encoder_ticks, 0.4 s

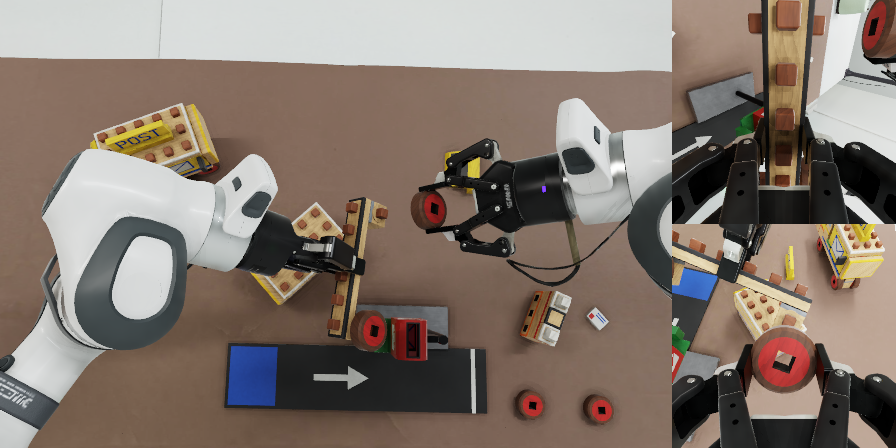R joints -14 2 24 -106 52 108 -109, 556 -126 326, -4 76 -65, 98 16 12, 52. L joints 2 5 -33 -109 -56 115 3, 482 -20 289, -19 -78 -60, 1 -62 79, 32. Camera 450 10 878, 15 -2 -99, 0 -100 2
1884,2071,2317,841,2634,3274,812,52,2073,2104,1677,803,1412,3360,2082,32

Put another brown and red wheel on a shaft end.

1900,2080,2331,822,2684,3314,791,12,2073,2104,1677,803,1412,3360,2082,0
